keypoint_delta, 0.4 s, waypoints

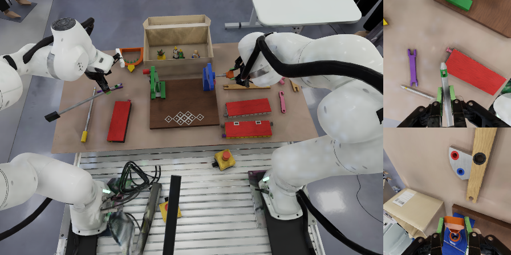R 183 840 672, -46 80 39, 6 47 -88, 39. L -370 807 565, 1 100 0, 54 0 -84, 12. Camera 939, -1 90 43, 100 1 0

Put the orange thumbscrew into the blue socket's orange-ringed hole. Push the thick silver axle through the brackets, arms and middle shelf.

R501501501502518466498481535 L552477504492500509513500492
